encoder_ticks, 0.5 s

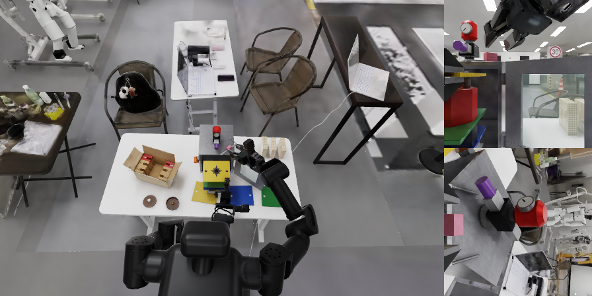R joints -49 -37 40 -93 -51 39 12, 633 -92 269, 66 65 -38, 70 -71 0, 47. L joints -34 4 -89 -93 -67 87 -8, 473 -66 195, 100 -3 -1, -1 1 -100, 5. Camera -106 -48 1380, 56 2 -83, 6 -100 2
1495,1624,2499,988,1472,2488,2186,47,1658,2097,1030,990,1281,3034,1963,5

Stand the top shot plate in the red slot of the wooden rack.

1494,1624,2499,988,1472,2488,2186,48,1671,2096,1054,990,1161,3011,1858,0
